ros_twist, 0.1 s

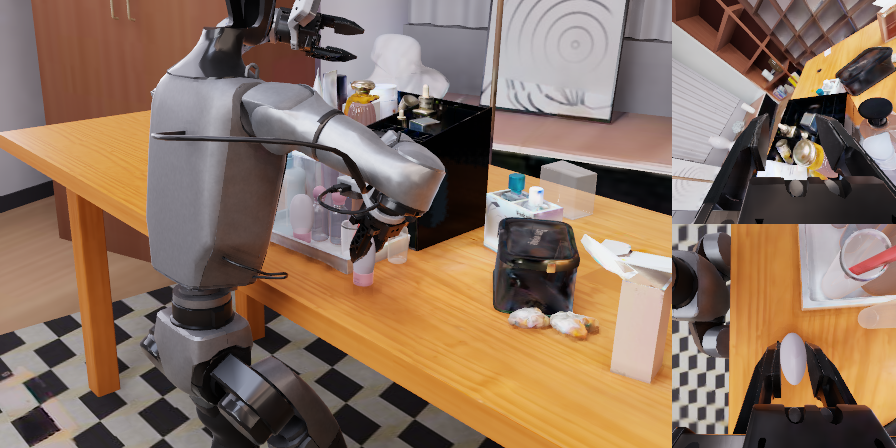R 166 -104 58, -5 47 -88, 100 5 -3, 26. L 321 105 340, 66 -73 -17, -61 -39 -69, 50. Camera -593 -972 530, 59 73 -35, 78 -63 1

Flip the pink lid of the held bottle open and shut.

right_twist: {linear: {x: -0.003, y: -0.003, z: -0.009}, angular: {x: 0.00, y: 0.00, z: 0.00}}
right_gripper: {position: 0.012}
left_twist: {linear: {x: -0.002, y: -0.005, z: 0.000}, angular: {x: 0.01, y: -0.02, z: 0.04}}
left_gripper: {position: 0.050}
